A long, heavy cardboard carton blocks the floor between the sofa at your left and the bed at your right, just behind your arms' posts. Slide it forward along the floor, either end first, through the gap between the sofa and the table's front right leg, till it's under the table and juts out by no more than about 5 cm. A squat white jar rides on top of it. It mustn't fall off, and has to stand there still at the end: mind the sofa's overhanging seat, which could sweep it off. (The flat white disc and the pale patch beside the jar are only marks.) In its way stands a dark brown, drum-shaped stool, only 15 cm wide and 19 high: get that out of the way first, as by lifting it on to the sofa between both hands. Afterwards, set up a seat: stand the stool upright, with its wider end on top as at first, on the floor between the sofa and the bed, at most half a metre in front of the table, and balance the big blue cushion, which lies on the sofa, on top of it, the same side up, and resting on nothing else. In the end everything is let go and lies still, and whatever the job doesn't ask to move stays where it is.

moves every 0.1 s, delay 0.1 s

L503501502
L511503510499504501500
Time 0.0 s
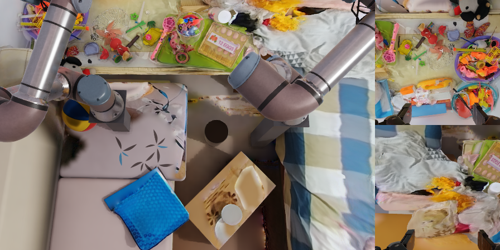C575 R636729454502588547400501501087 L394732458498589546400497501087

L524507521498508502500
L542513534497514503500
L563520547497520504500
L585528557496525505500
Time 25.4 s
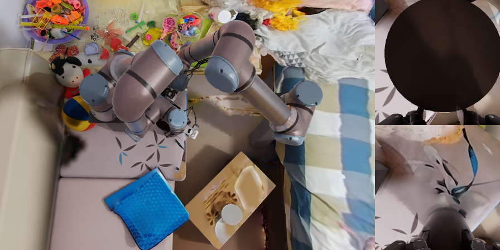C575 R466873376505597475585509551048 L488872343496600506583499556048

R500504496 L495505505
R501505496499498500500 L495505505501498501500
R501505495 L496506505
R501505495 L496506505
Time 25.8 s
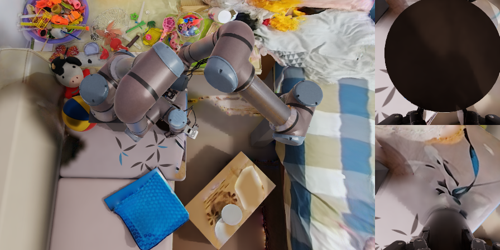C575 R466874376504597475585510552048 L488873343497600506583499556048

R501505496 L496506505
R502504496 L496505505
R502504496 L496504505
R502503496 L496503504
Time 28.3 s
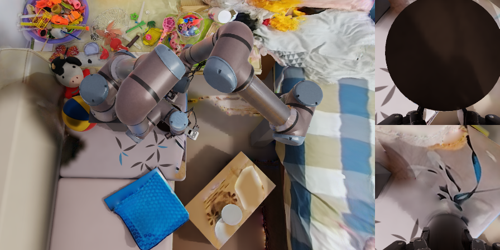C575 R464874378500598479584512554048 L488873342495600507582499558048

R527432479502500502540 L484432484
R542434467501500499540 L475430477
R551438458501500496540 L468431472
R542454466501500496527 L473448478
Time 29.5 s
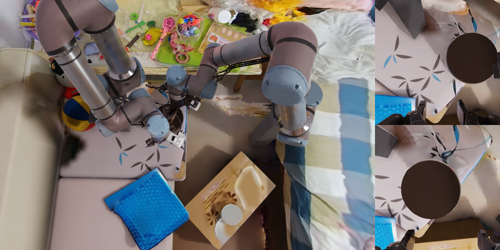C575 R492837355502598480584509554087 L471832325496600508581499558048

R557450453 L463439468
R545461463 L471452475
R547460463 L470450474
R548459461 L469448474
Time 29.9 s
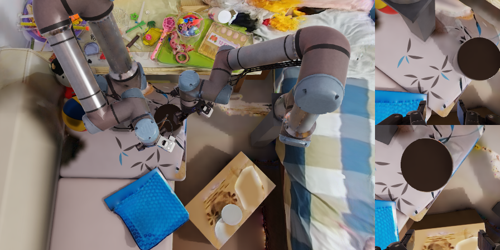C575 R505826345502598480584509554087 L463819318496600508581499558048

R553454457 L466443470
R557450454 L463438468
R545461464 L471452475
R532473475 L479466483
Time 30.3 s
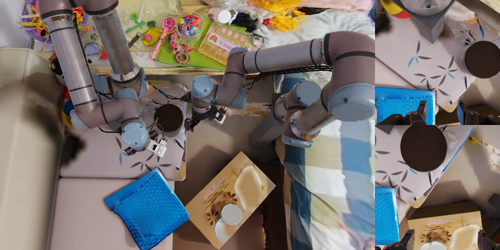C575 R516816335502598480584509554087 L455806311496600508581499558048

R519485486 L488481491
R510492492 L494490495
R504497497 L497495498
L498498499
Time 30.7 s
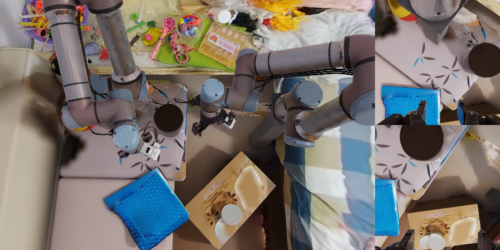C575 R523810329502598480584509554087 L451799308496600508581499558048

R497502502
R496503503
R496503503
R497502502
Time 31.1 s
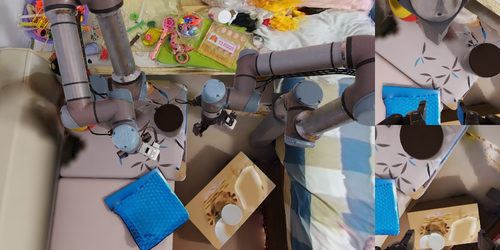C575 R523810329502598480584509554087 L451799308496600508581499558048

R497501502
R498500501
hold
hold
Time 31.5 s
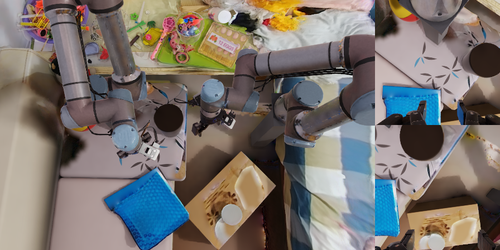C575 R523811330502598480584509554087 L451799308496600508581499558048

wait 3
R500501497
R498506490501500499500
R496514477501499497500
R493525462502498495500
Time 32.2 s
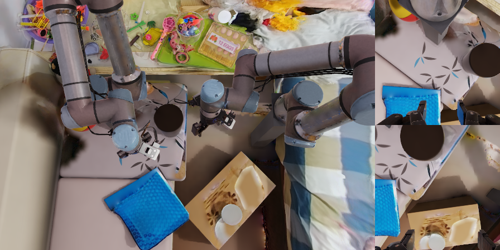C575 R522811329502598480584509554087 L451799308496600508581499558048

R493537445502496493500
R495551427504495491500
R501565410505494490500
R511580395507494489500
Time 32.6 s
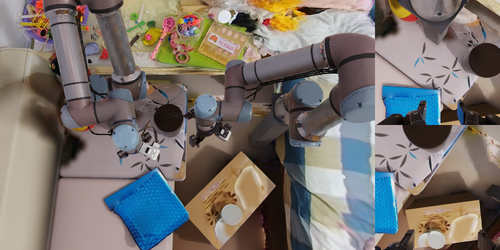C575 R521819317508598482583504556087 L451799308496600508581499558048

R512566415506495491500
R525578406508494491500
R541590399510494491500
R537575419508495493500
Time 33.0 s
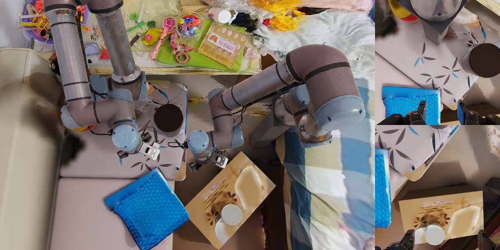C575 R523836294517598488580494560087 L451799308496600508581499558048

R554590410510494493500
R544569435508495496500
R564586427510494496500
R552567446508496497500
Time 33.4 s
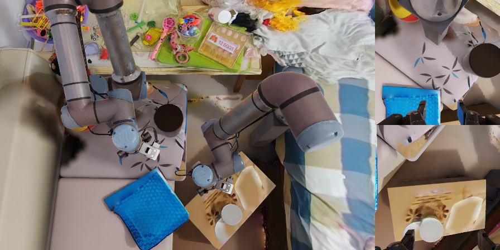C575 R533855274523597496576485563087 L451799308496600508581499558048

R574587439510495497500
R559568455508496498500
R582587451510495498500
R565568465508496499500
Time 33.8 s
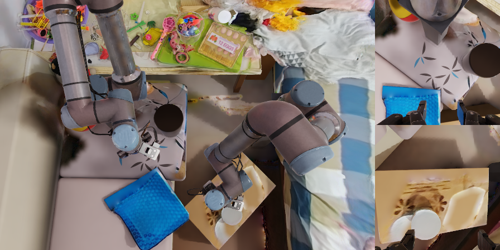C575 R548873259525597504573478564087 L451799308496600508581499558048

R588586464510495500500
R606600470512494501500
R589583478510495501500
R601591487511494502500
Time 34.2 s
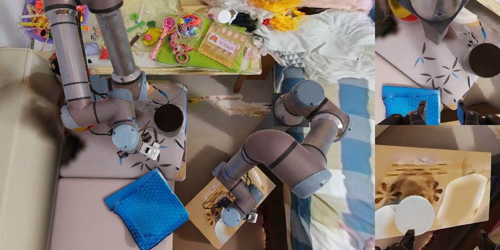C575 R568893250526596513570472565087 L451799308496600508581499558048

R604592497511494502500
R583573502508495502500
R584574509508495503500
R578568515507495503500
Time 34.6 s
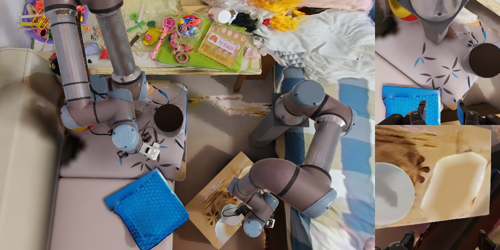C575 R591914247523595522568468566087 L451799308496600508581499558048

R570562517507496503500
R556550517506497503500
R538534513504498502500
R523520509502499501500
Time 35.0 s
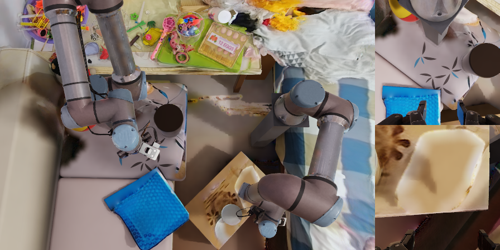C575 R607928250520594528566466566087 L451799308496600508581499558048

R512511506
R506506504
R503503502
R502502502
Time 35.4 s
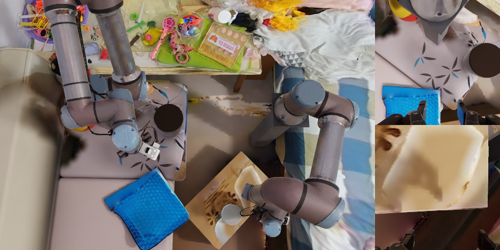C575 R611931251519594529566466567087 L451799308496600508581499558048

R502502502
hold
hold
hold
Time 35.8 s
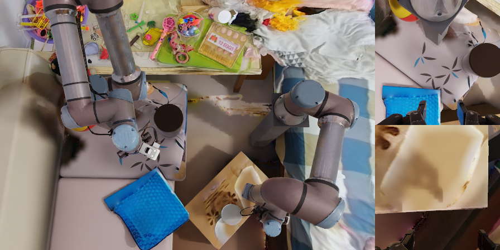C575 R612932252519594529566465567087 L451799308496600508581499558048

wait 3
R499505500
R499511501
R500517501
R499521501
R499521501
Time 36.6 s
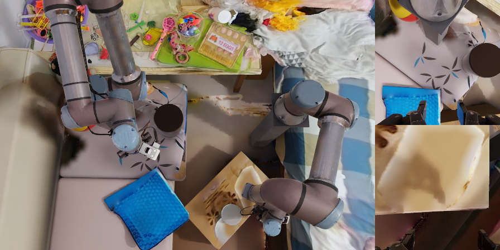C575 R612934252520593530566465566087 L451799308496600508581499558048

R499520502
R499518502
R499517501
R499516501
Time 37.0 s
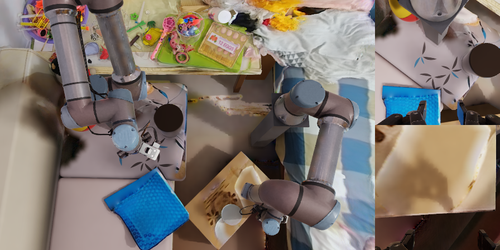C575 R612939253520593530566465566087 L451799308496600508581499558048

R499516501
R499515501500500499500
R499515501
R499515500
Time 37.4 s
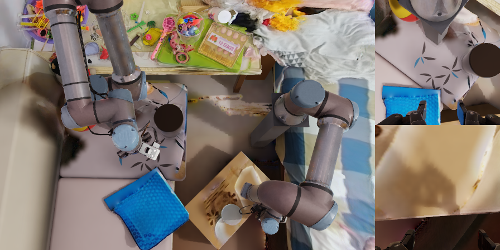C575 R612943253520593530566465566087 L451799308496600508581499558048

R499515500
R499515500
R499515500
R499515499
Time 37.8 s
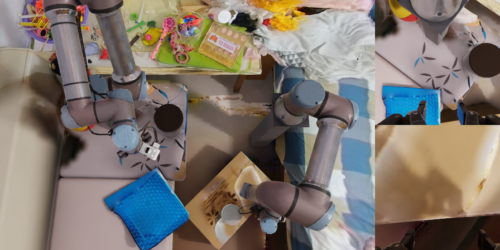C575 R612946254520593530566464566087 L451799308496600508581499558048

R498515499
R498515499
R498516499
R498517500
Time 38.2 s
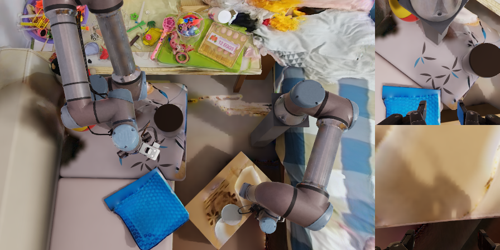C575 R612950254520593530566464566087 L451799308496600508581499558048

R497519501
R496521502
R497517502
R495518502
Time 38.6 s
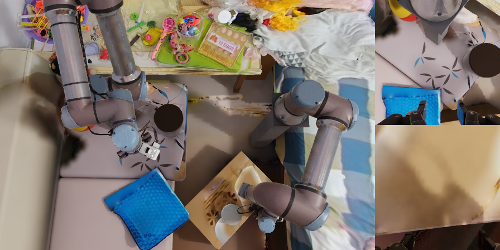C575 R612954254521593530566464566087 L451799308496600508581499558048

R494518503
R491514507
R488510510
R490506515500498500500
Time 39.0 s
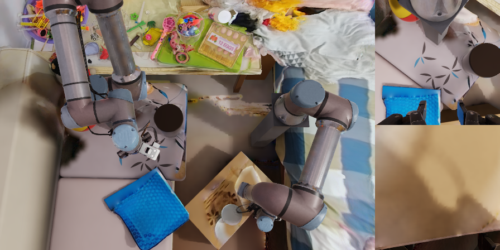C575 R611958255521593530566464566087 L451799308496600508581499558048

R491503518500496500500
R493502523500495501500
R495501526500494501500
R496501526500493501500
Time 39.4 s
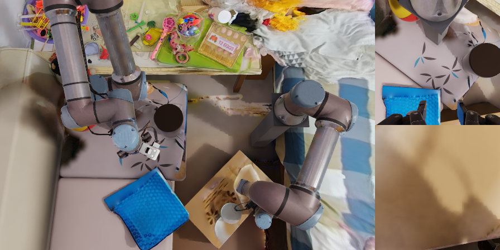C575 R609959258520593530564465568087 L451799308496600508581499558048

R496500527501493500500
R497500525501493500500
R496500525501494500500
R496500525501494500500
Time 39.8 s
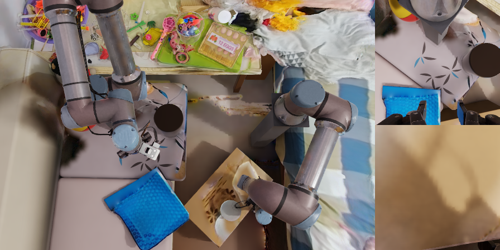C575 R608959264518593531560465572087 L451799308496600508581499558048

R495500525500495500500
R495501526500495500500
R495501526500495500500
R495500526500494501500
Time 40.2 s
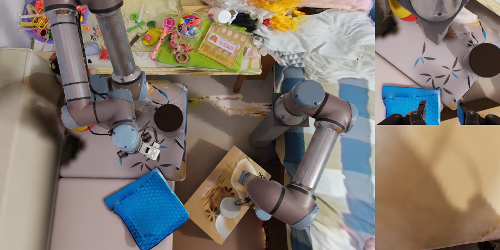C575 R608959270517593531557465574087 L451799308496600508581499558048

R495500526501494501500
R494500526501494501500
R494500526501494500500
R493500526500495500500
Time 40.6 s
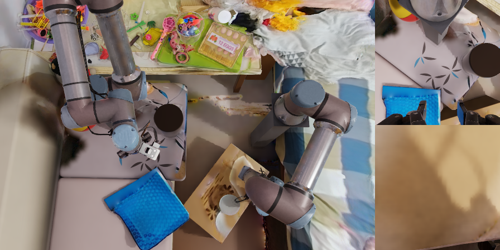C575 R607959276515593532553465577087 L451799308496600508581499558048

R493500526500495500500
R492500525500495500500
R492500525500495500500
R492500525501494500500
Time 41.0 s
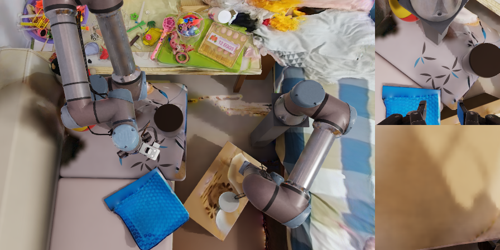C575 R606959282514594533550465579087 L451799308496600508581499558048

R492500525501494501500
R492500525501494501500
R493500519500496501500
R493500518500496500500
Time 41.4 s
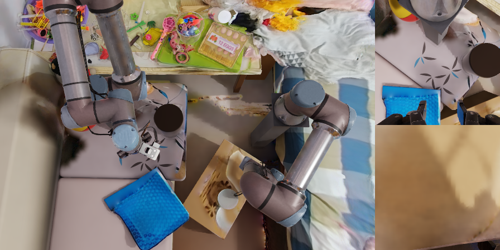C575 R604959287512593534546465582087 L451799308496600508581499558048

R493500517500496500500
R493500516500496500500
R493500516500496500500
R493500515501497500500
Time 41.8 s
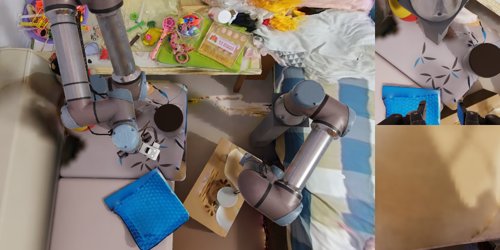C575 R603959291511594534543465583087 L451799308496600508581499558048

R493500514501497501500
R494500513
R494500512500497501500
R494500511
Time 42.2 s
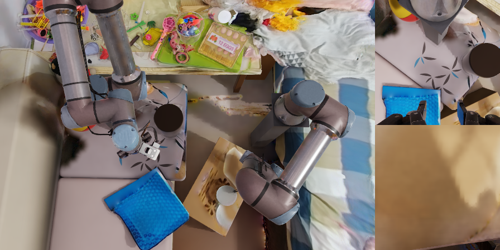C575 R602960294510593534541465584087 L451799308496600508581499558048

R495500510
R495500509
R496500508500498500500
R496500507
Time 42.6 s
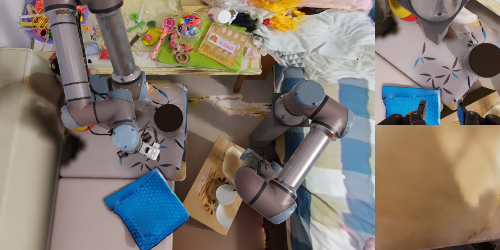C575 R601960297509594534540465585087 L451799308496600508581499558048

R496500507
R496500506
R496499506
R496499505501499500500
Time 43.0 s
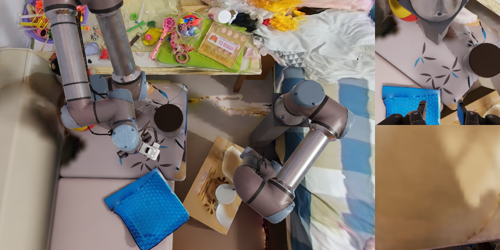C575 R600960298509594534539465585087 L451799308496600508581499558048

R497499505
R497500505
R497500505501498501500
R497500505
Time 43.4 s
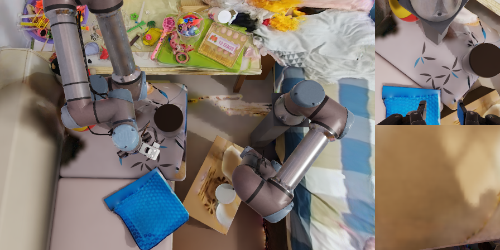C575 R600959299509593534538465585087 L451799308496600508581499558048

R497500505
R497500505
R497500505
R497500505
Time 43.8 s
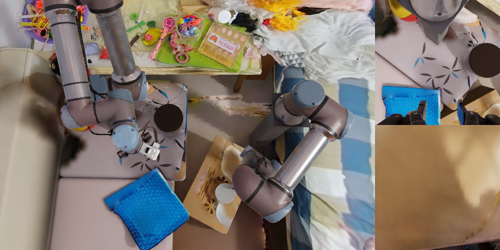C575 R600959300508593535537465586087 L451799308496600508581499558048

R497500504
R497500503
R497500502
R498500501
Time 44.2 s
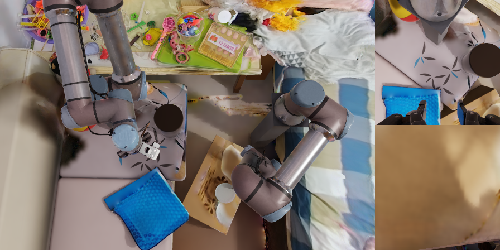C575 R599960301508593535537465586087 L451799308496600508581499558048

R498500501
R498500501
R498500501
hold
R495500506500498500500
R493500511500497500500
R490499516500495500500
R488499519500495500500
R487499521500494500500
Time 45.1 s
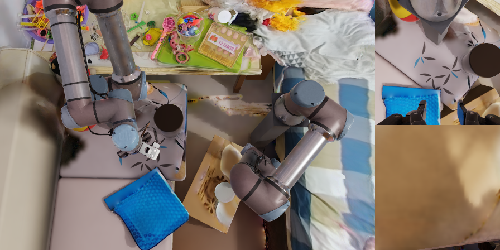C575 R598960303508593535535465587087 L451799308496600508581499558048

R487500522500494500500
R486500523500494501500
R488500521500495501500
R487500521500495501500
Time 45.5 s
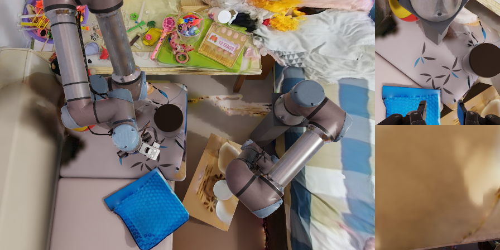C575 R595960308506593535531465588087 L451799308496600508581499558048

R486500521500495501500
R485499521500495500500
R485499521500494500500
R485499521501494500500
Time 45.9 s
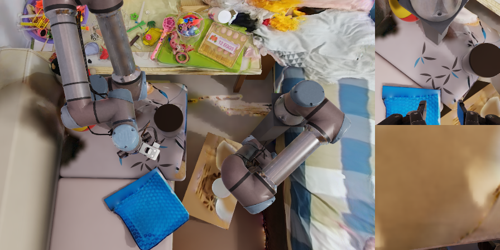C575 R593960313505594535527465590087 L451799308496600508581499558048

R484499521501494500500
R484500521501494501500
R485500520500495501500
R484500520500495501500
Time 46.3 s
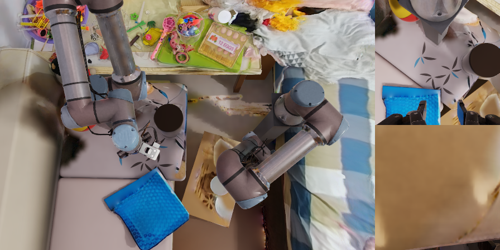C575 R589960318503593536523465591087 L451799308496600508581499558048

R484500520500495501500
R483499520500494500500
R482499520500494500500
R482499520500494500500
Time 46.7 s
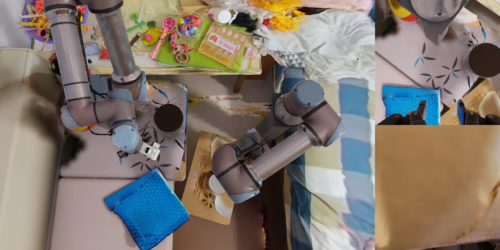C575 R586960322501594535519465592087 L451799308496600508581499558048

R482499519500494500500
R482500519501494501500
R482500519501494501500
R494494513501497501500
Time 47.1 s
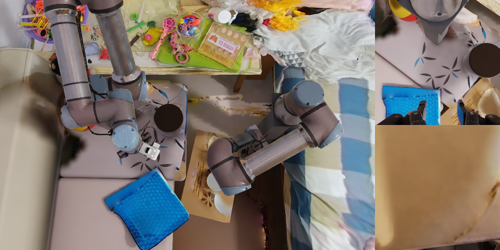C575 R582959327500594535514465593087 L451799308496600508581499558048

R504488507500500501500
R508466502
R508445499500503501500
R506436481499505501500
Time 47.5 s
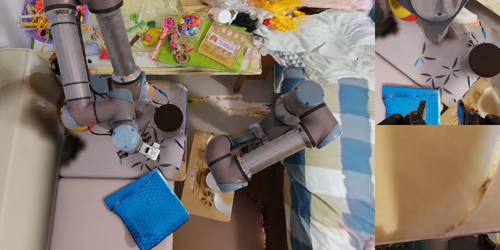C575 R582956330499593536513465593087 L451799308496600508581499558048

R506432465499508502500
R507436448499510503500
R508440437499511503500
R509443430499512503500
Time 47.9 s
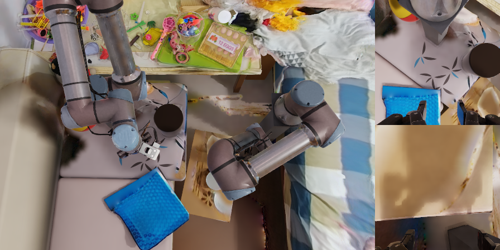C575 R584941323500594535519466592087 L451799308496600508581499558048

R508457445500509503500
R508458443500509503500
R509458441500510503500
R509454434499511503500
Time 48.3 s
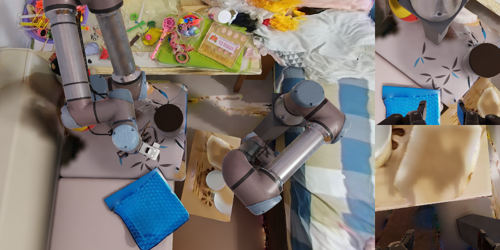C575 R586929308500594535527466590087 L451799308496600508581499558048

R509451429499512503500
R509449425499512503500
R507460442499509503500
R507459441499509503500
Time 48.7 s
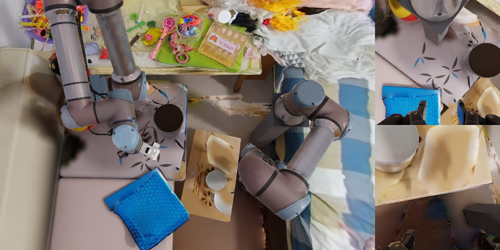C575 R588919292502594535537467587087 L451799308496600508581499558048

R507458439499509503500
R508454433499510503500
R508450427499511503500
R509448424499512503500
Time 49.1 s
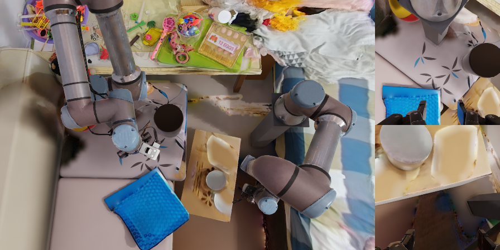C575 R589909278502594534544469584087 L451799308496600508581499558048

R507459441499509503500
R507458441499510503500
R505470458499507502500
R503478470499505502500
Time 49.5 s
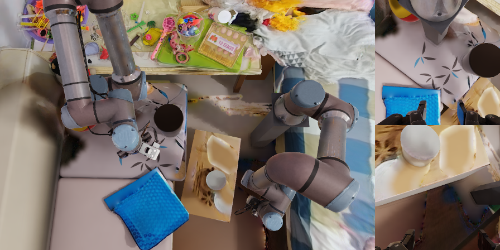C575 R591898262503594533552470580087 L451799308496600508581499558048

R501487482
R500492490
R500496494
R499497496
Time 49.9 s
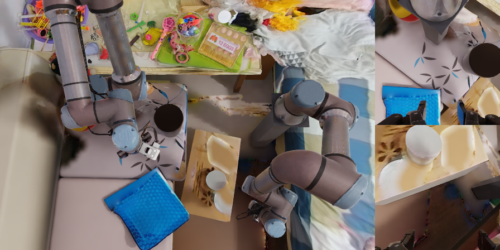C575 R592895257503594533555471578087 L451799308496600508581499558048

R499498497
R499499498
hold
hold
